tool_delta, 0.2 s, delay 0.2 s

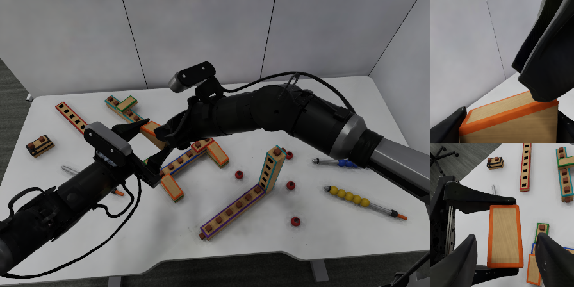R -87 403 298, -78 56 29, 53 34 78, 46. L -120 440 303, 59 20 78, 75 22 -62, 63. Camera 704, -1 84 54, 100 1 0

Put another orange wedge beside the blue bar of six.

R497500539500499500501 L500500500500500500459
